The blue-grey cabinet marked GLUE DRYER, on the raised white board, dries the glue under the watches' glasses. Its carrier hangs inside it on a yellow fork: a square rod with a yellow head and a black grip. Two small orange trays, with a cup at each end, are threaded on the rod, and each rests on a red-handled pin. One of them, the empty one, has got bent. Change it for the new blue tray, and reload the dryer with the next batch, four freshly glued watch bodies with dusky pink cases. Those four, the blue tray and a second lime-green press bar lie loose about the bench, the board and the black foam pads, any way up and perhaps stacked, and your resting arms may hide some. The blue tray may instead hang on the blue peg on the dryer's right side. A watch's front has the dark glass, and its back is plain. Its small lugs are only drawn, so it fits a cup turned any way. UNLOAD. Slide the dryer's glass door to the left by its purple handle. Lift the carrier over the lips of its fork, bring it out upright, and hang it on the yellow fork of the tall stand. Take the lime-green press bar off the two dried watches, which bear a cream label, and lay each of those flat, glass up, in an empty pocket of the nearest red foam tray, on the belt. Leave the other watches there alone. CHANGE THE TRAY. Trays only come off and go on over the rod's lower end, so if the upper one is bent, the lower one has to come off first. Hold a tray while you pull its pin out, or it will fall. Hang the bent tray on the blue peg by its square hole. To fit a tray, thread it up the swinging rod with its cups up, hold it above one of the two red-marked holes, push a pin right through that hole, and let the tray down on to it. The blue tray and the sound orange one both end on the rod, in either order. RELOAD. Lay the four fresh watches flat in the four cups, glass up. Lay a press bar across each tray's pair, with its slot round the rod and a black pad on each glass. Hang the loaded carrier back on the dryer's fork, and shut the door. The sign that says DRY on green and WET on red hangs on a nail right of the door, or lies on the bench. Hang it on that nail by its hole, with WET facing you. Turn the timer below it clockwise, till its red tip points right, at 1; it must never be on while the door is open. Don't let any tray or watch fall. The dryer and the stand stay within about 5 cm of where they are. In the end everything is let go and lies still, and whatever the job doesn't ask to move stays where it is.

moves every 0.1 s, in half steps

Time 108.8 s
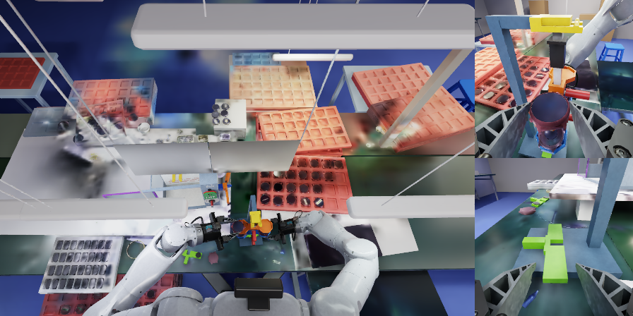C560 R535816330408538491490500600045e610733288 L509759322587541528530502405045e406733241

R488512495 L522500509
R494508498 L516498507
R498506498500498500460 L510502504
R500504498500498500460 L508506504
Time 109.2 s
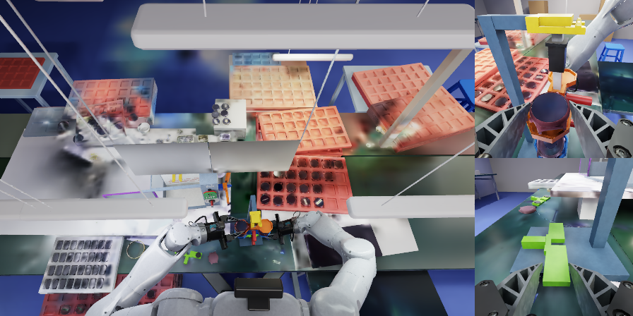C560 R534817330408537490489500599028e609735288 L511759323587541528530502405045e408735243

R500502500500500500471 L504510504
R500502500500500500476 L502510504
R500502500500500500476 L500508502
R500502500500500500476 L500506502
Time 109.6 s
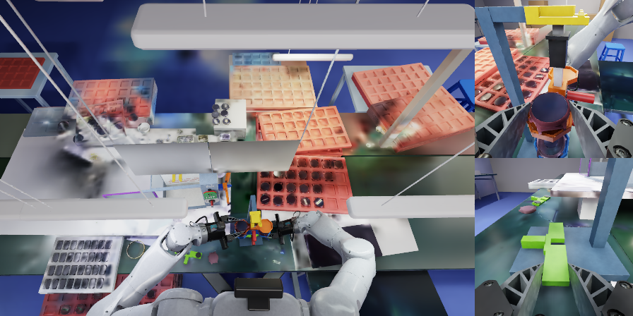C560 R534817330408537490489500599026e609735288 L512761323587541529530502405045e408736243

L502504502500500500514
L502502500500500500510
L500498500500500500507
hold
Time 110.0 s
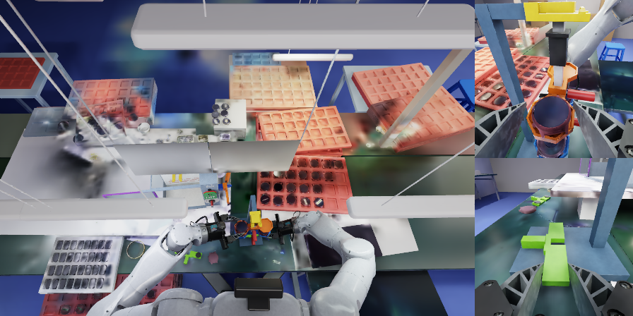C560 R534817330408537490489500599026e609734288 L512762323587541528530502405054e408736243

hold
hold
R500476498 L482484495
R500452496 L464468488
R507440474 L459468486502500500507
